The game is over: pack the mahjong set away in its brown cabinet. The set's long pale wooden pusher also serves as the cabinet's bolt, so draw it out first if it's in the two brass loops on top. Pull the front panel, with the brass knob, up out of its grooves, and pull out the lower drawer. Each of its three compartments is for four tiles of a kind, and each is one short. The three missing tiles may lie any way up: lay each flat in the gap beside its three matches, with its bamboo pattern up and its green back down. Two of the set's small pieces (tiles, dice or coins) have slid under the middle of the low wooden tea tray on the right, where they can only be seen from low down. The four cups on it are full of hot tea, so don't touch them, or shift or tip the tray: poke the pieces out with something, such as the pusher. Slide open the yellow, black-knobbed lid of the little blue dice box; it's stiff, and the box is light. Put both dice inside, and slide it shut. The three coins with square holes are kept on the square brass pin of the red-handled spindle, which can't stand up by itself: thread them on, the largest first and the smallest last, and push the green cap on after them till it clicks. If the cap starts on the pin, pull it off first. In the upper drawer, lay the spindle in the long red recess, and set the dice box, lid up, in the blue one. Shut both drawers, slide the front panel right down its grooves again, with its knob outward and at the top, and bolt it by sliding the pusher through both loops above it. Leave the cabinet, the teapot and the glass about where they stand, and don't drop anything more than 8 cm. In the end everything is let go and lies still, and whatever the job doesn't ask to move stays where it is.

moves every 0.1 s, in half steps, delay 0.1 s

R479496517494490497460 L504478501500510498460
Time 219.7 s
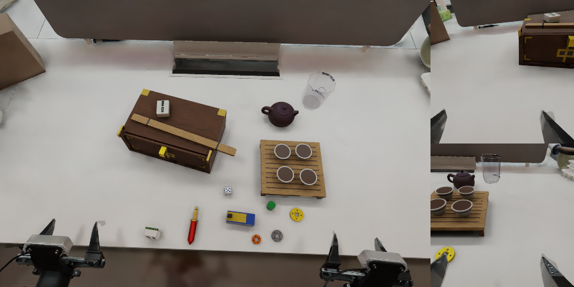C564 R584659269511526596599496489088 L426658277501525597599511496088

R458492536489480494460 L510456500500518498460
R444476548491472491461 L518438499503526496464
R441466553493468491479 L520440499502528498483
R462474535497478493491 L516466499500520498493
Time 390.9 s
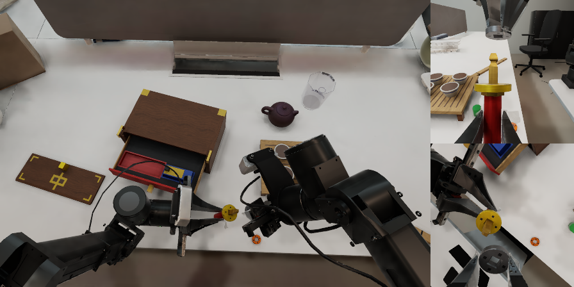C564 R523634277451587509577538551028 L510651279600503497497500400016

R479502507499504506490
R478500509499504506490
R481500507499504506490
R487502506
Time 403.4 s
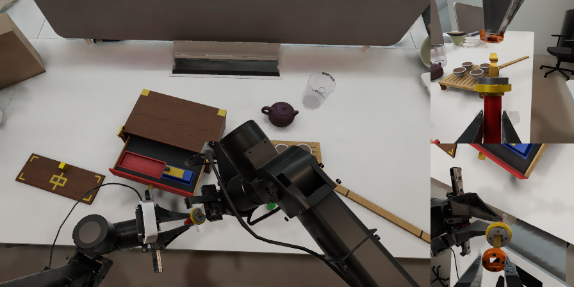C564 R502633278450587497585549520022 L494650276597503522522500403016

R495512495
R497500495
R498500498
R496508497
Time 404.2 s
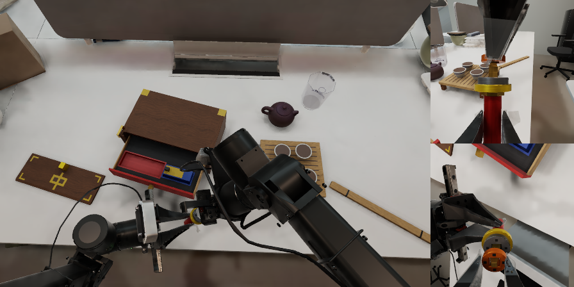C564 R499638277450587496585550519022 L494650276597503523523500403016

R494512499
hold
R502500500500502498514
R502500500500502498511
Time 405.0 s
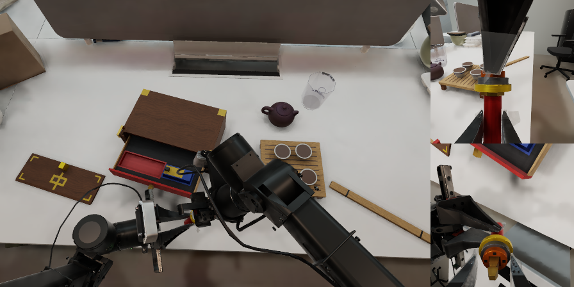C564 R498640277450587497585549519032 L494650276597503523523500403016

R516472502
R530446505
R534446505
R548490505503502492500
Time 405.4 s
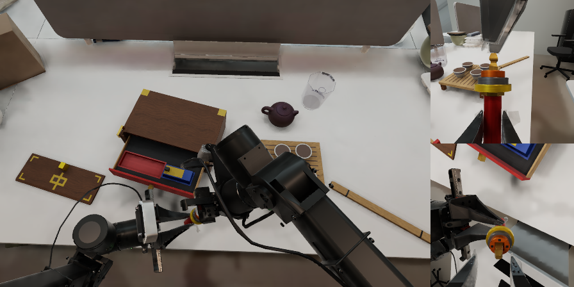C564 R501633278450587499585549519032 L494650276597503523523500403016

R559526509508506487500
R566542518513510482500
R543524521512506490500
R538530518514508488500
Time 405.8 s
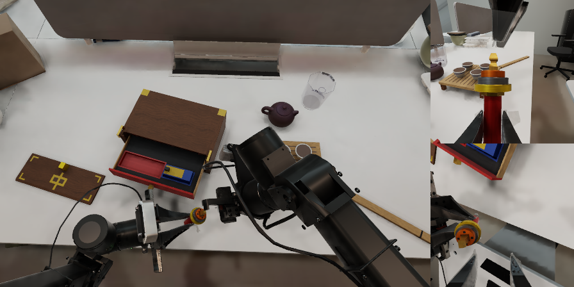C564 R512637279458591504590541516032 L494650276597503523523500403016

R546542517517510484500
R549544520517512482500
R551546524519514483500
R553550525519514483500
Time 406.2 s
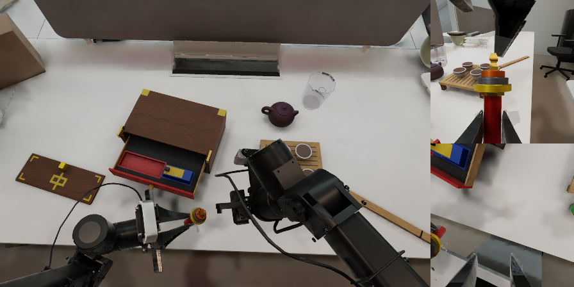C564 R521644281468594515594530514032 L494650276597503523523500403016

R555552525519514481500
R533532519514508488500
R531534519514508488500
R540546518514512486500
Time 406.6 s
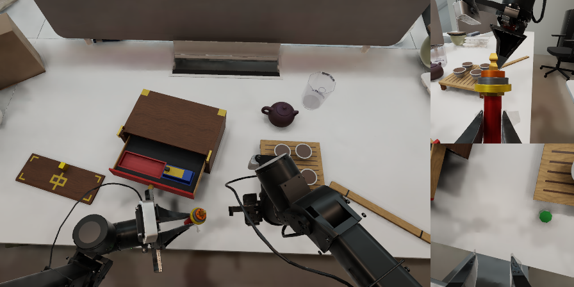C564 R529653284479594525598519510032 L494650276597503523523500403016

R548554520515514482500
R534534517514510488500
R526526516514508490500
R524528516511508492500
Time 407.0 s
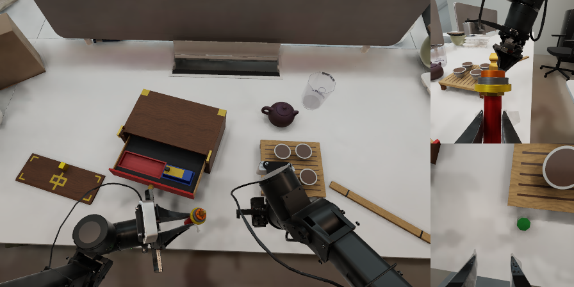C564 R536661286489594533599510505032 L494650276597503523523500403016

R524530514509508491500
R520524511509506491500
R517520511507506493500
R513516508507506495500
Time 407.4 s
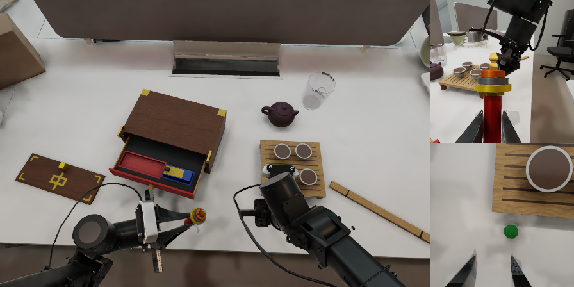C564 R539666287495592538600505502032 L494650276597503523523500403016

R511514508505504495500
R513514508505504495500
R513516508505504495500
R513518506505504495500
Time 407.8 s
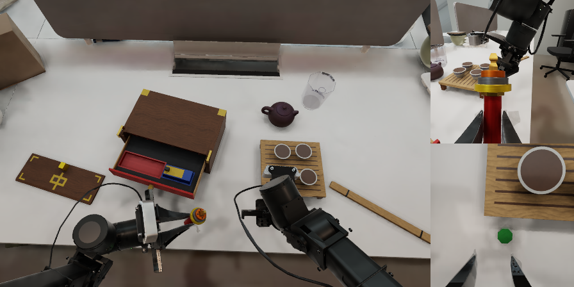C564 R541669288498591541600502500032 L494650276597503523523500403016

R511512506503504494500
R507506505
R506504503
R504504503
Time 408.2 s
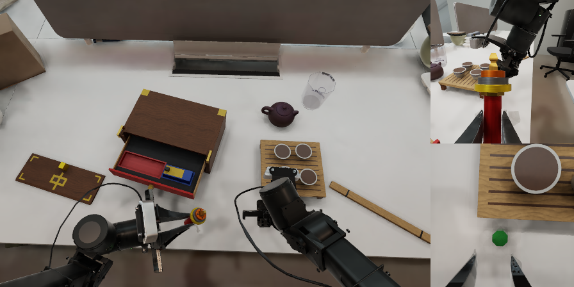C564 R542670288500591542600501499032 L494650276597503523523500403016

R504504503
R506504503
R504502503
hold
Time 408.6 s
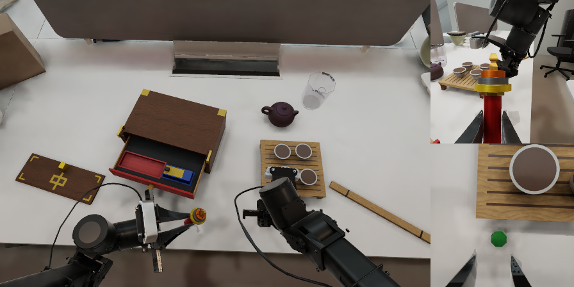C564 R542670288501591542600500498032 L494650276597503523523500403016

hold
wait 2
R501526508
R502546514500504500500
R502552514
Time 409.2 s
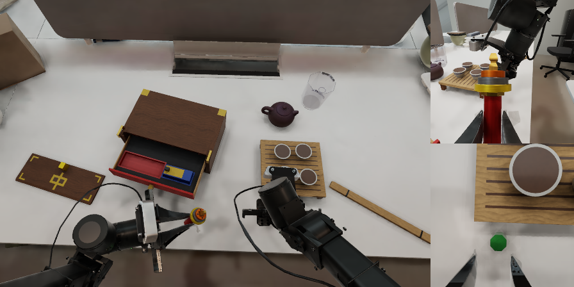C564 R543673289501591542600500498032 L494650276597503523523500403016

R500530512
R498520510
R498518510
R501518506
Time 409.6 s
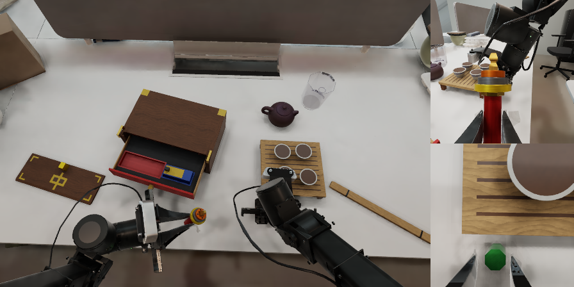C564 R543679291502591542600500496032 L494650276597503523523500403016

R501512504
R500504502
hold
R500502498500500500468
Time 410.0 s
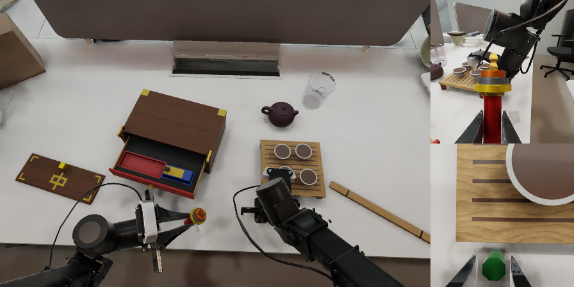C564 R543682292502591542600500496032 L494650276597503523523500403016

R500502498500500500468
R500500500500498500482
R500500498500498500482
R498502498500500500482
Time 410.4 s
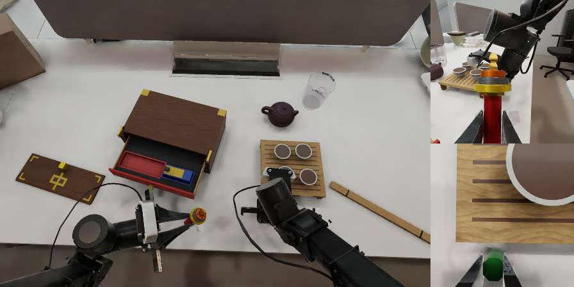C564 R543682292502590543600500496020 L494650276597503523523500403016

R500482498
R500464498
R500468500
R500484502
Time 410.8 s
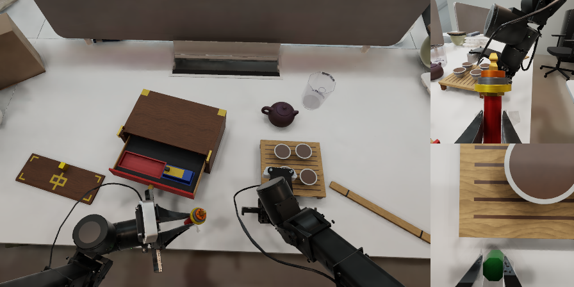C564 R543679292502591542600500496020 L494650276597503523523500403016

hold
hold
R498496500
R498496500
R500496502
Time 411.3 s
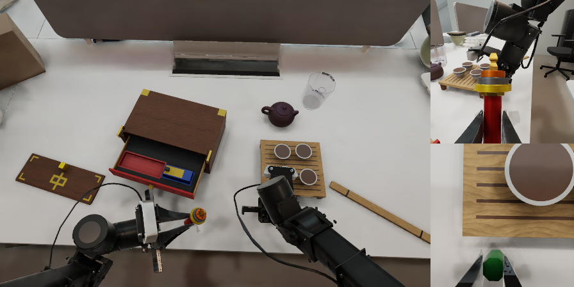C564 R543678292502591542600499496020 L494650276597503523523500403016

R500496502
hold
hold
hold
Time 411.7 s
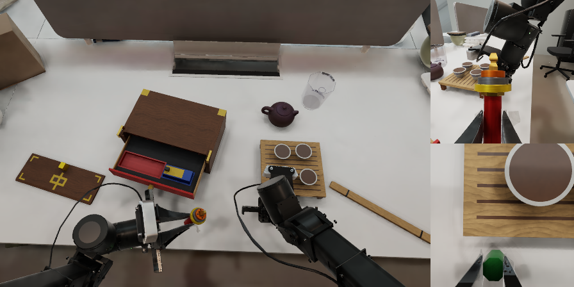C564 R543678292502591542600500496020 L494650276597503523523500403016

hold
R481460495498494510490
R465420488497490520490
R452398484498486526490
R449406478494484525490
R444414471492484525490
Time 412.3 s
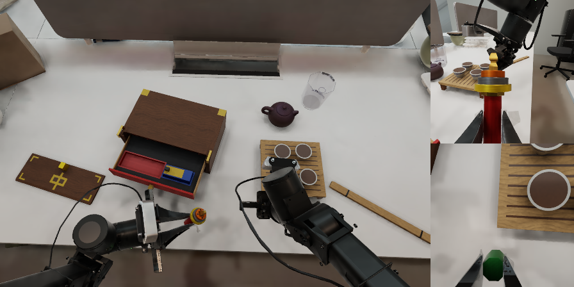C564 R537662291489590543599512501020 L494650276597503523523500403016

R438414470492484525490
R432416469494484525490
R428420468494484525490
R424424468494484527490
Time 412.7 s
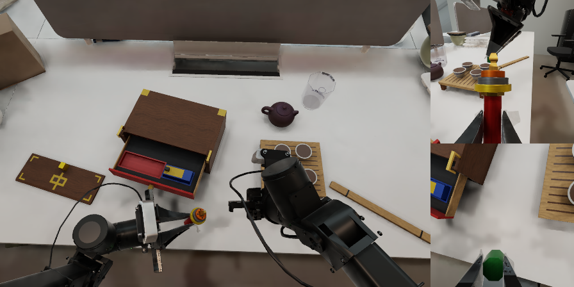C564 R525644287471587539596528510020 L494650276597503523523500403016

R420428467493484529490
R431456473494488523490
R449484480494492513490
R461498488495494507490
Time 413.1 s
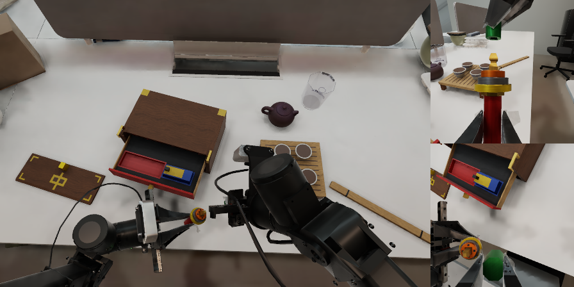C564 R512632282455582535589542517020 L494650276597503523523500403016

R467496491497496508490
R473496492499496508490
R474496496499496508490
R476496496499496506490
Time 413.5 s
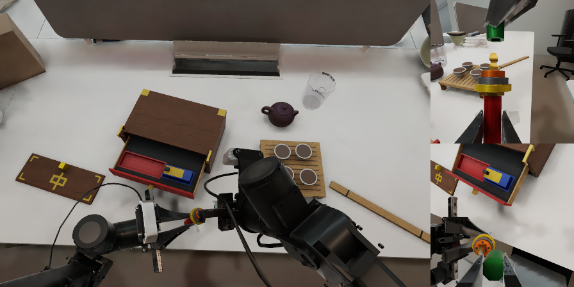C564 R508631280452581532587545518020 L494650276597503523523500403016

R476498496499496506490
R476496496501496506490
R478496497501496506490
R484498498
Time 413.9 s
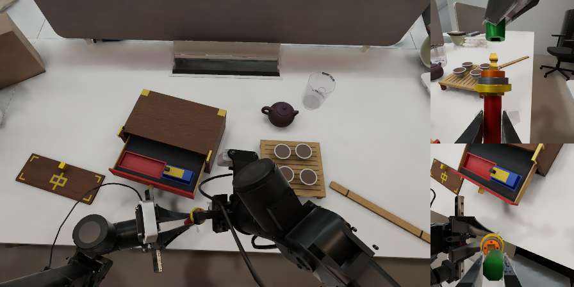C564 R505631279449580532586547519020 L494650276597503523523500403016

R488500500
R490500500
R492500501
R492500501
R492500501
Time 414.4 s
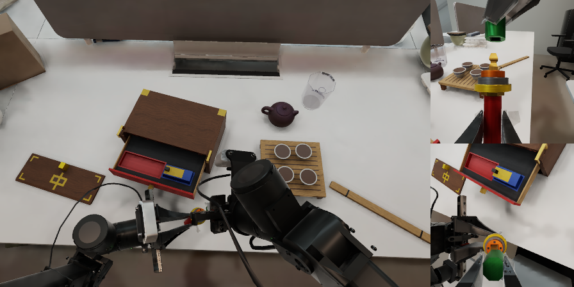C564 R504630279449580532586548519020 L494650276597503523523500403016

R494500501
R496500499
hold
hold
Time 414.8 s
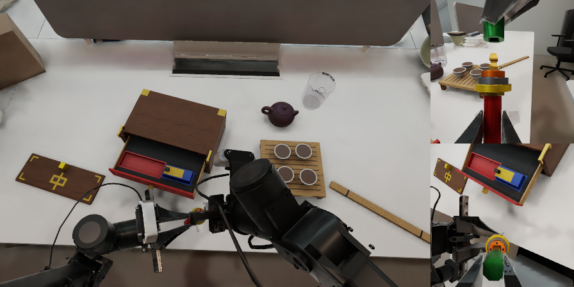C564 R503630279448579531585548519020 L494650276597503523523500403016

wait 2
R494508499
R486514496500502498490
R490514496
R500508502
R501510504
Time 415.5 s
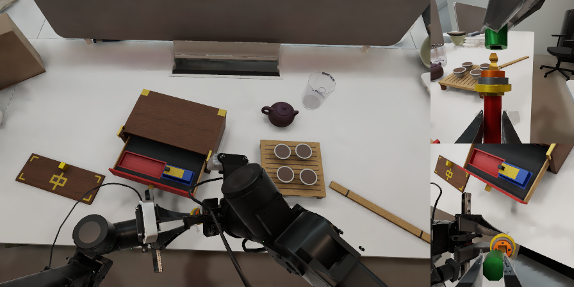C564 R501632278447579531585549520020 L494650276597503523523500403016

R500514502
R498518502
R496516501
R494520499
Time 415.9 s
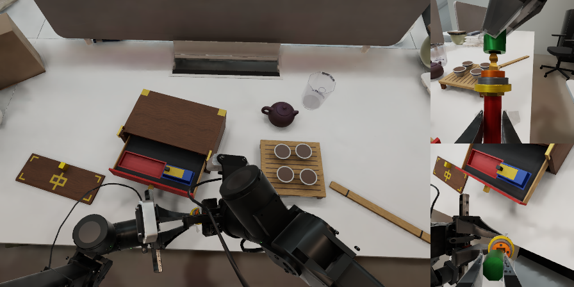C564 R500633279448579532585548520020 L493650276597504523523499403016

R492524497
R495520495 L502494498
R493520493 L502490498
R489524490 L503490496507502497490
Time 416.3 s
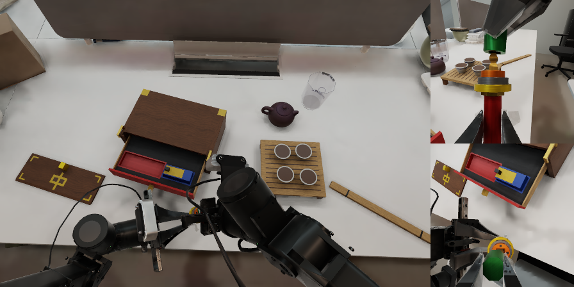C564 R500635280448578534586548519020 L493651277597505525525497403016

R490526488 L505490497507502497490
R490524488494496497490 L505488495507504497490
R490522486492496499490 L505486493507504497490
R494516485492494499490 L505488493507504497490
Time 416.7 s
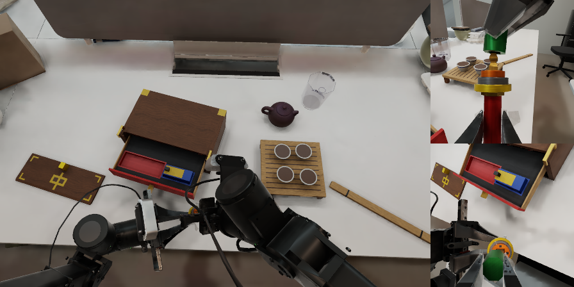C564 R500635280449578536586547519020 L492652278596506526526497403016

R498510486492494499490 L505488493507504497490
R498512486492494499490 L505490493504506499490
R496518487492494497490 L503496494
R496520489492496497490 L501498494
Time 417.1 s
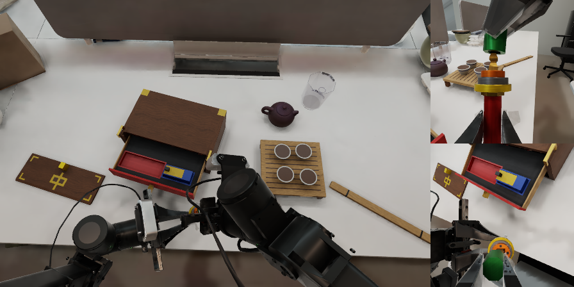C564 R500634280448578536586548519020 L493651278597504526526499403016

R496522489492496497490 L501500494
R496522489492496497490 L501500496
R496524489492496497490
R496524489492496497490
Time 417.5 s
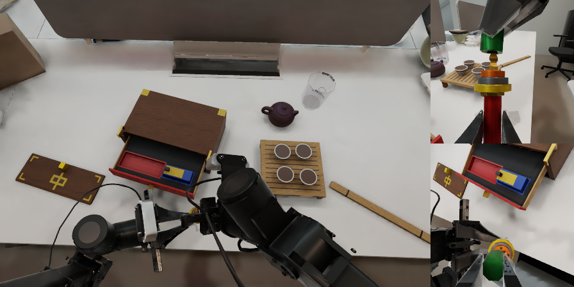C564 R500633280448578536586548519020 L493650277597504524524499403016

R496522489494496497490
R496522489494496497490
R495522491494496497490
R495522491494496497490
R495522491494496497490
R495522491494496497490
R501512492492496497490
R507502493492496497490
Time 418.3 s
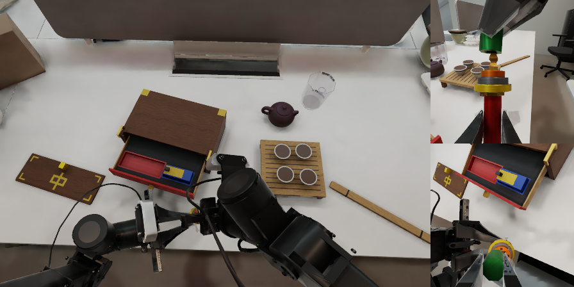C564 R500633280448578535586548519020 L493650277597504523523499403016

R511500496494496497490
R512502498497498495490 L497508504
R512506500 L497512508496494501490
R509508497 L494514513493490503490
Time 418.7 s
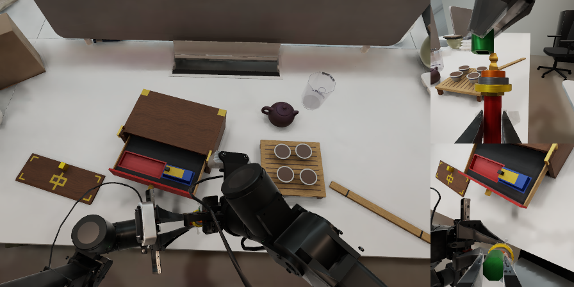C564 R501631279447578533585549519020 L494648275598502519519502402016

R509510497 L494516513491490503490
R509510497 L494516513491490503490
R509510497 L494514511491492503490
R506508499 L495514507493494503490
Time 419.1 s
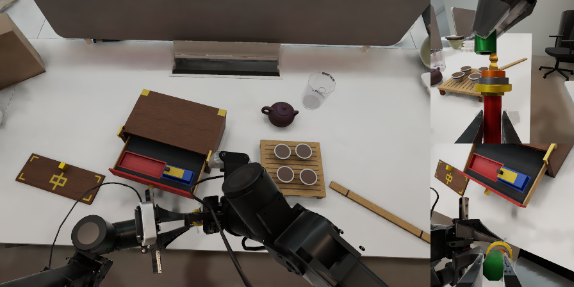C564 R501632279448579533585548519020 L494648276598502521521503402016

R504504499 L498512502494498501490
L500508500
hold
hold
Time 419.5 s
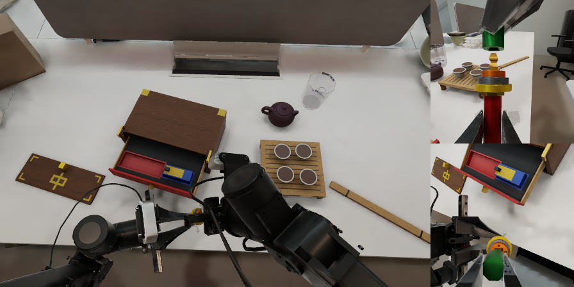C564 R502632279449580532586548519020 L494650276597503523523500403016

hold
R500502500
R502504500
R500504500
R496504501
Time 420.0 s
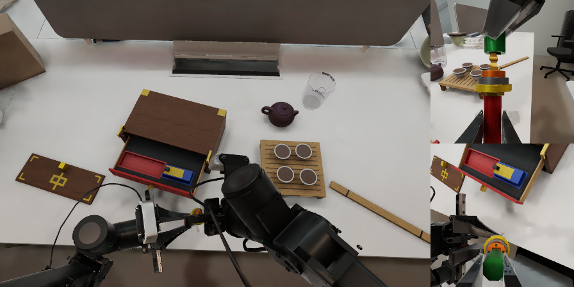C564 R502633278449580531586547519020 L494650276597503523523500403016

R492506501
R492510501
R492514499
R492516499
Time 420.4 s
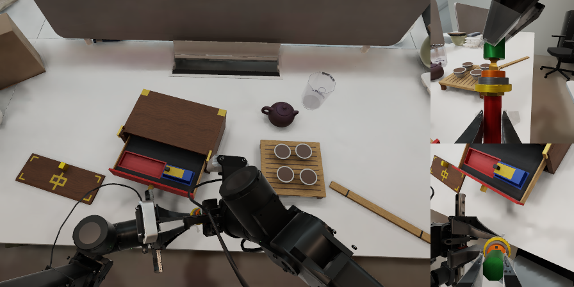C564 R501635279449580532586547520020 L494650276597503523523500403016

R494510499
R494510499
R492514499
R492516499
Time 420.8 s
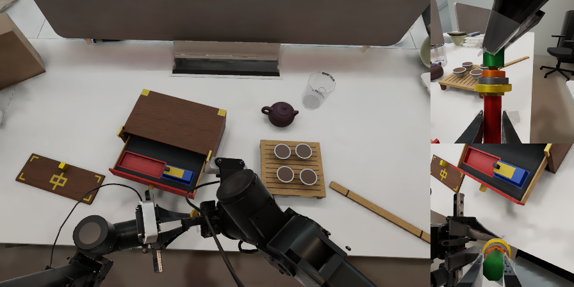C564 R500637278449580532586547520020 L494650276597503523523500403016

R496510499
R496508497
R501502496
R505496497
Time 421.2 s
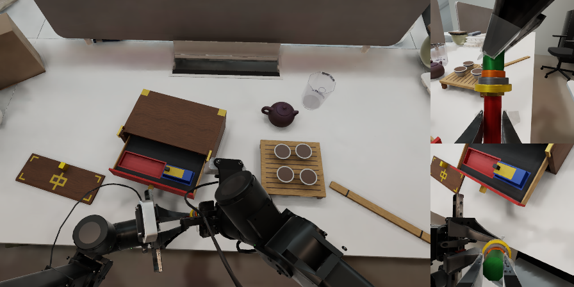C564 R499637279448579533586547520020 L493650277597503523523499403016

R505496497
R502498498
hold
hold
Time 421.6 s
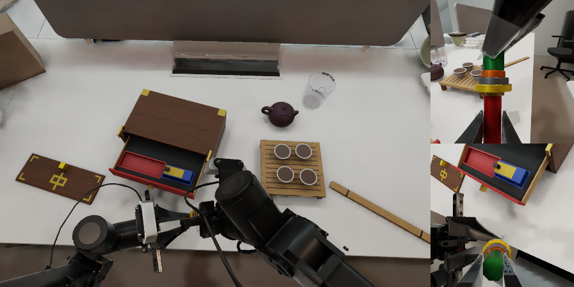C564 R500637278449579532586547520020 L494650276597503523523500403016

hold
hold
R500502498498500500514
R500502498498500500511
R500500500498500500508
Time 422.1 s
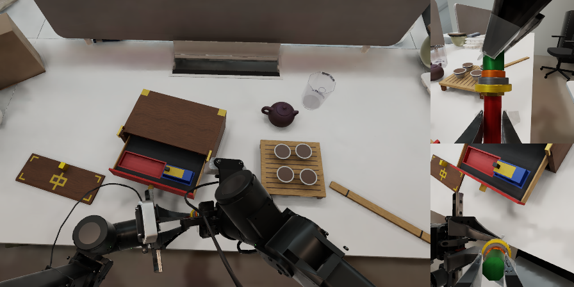C564 R500637278449580532586547520025 L494650276597503523523500403016

hold
hold
hold
R510478502
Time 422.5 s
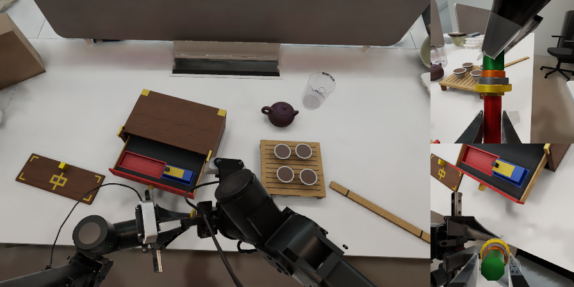C564 R500637278449580531586547519030 L494650276597503523523500403016

R521456505
R546474501502496498500
R566504492505490495500
R577522490505486493500
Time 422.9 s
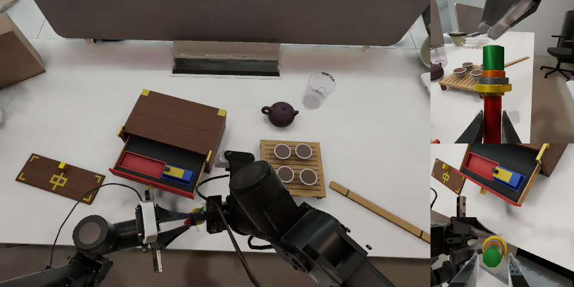C564 R506632279449580532586547520030 L494650276597503523523500403016

R548516491505488495500
R546514493505488495500 L490500511501500506490
R556518491505486495500 L481500519502502511490
R572520493505486493500 L476504523502504512490
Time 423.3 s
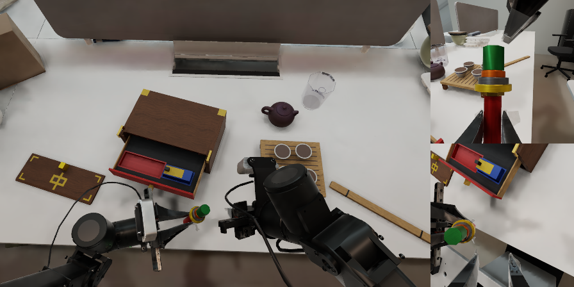C564 R517636278450581531586544526030 L492649278597505523523501403016

R546514491505488495500 L486508510501506508490
R544514489505488495505 L489506508502506511490
R556518489505486495505 L484504512504508515490
R572522491505486493500 L479504517503508519490
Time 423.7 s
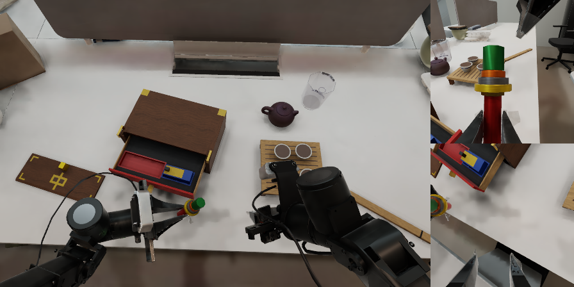C564 R528639277451581530586540532033 L489649282597511522521504402016

R546516491503488496500 L487508508502508514490
R544516491503486496500 L485508508502508512490
R554518488503484496500 L480506513502508514490
R571524487503486492500 L475502518503510517490
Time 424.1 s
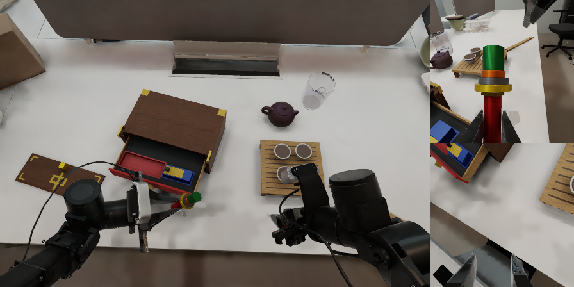C564 R540642277451582530585537537034 L486650286596520520519508402016

R543516486503488494500 L485504506502510512490
R542514488505486497500 L485506504500510510490
R556518489505484497500 L480504511500510512490
R569524487503484494500 L475502516501510516490
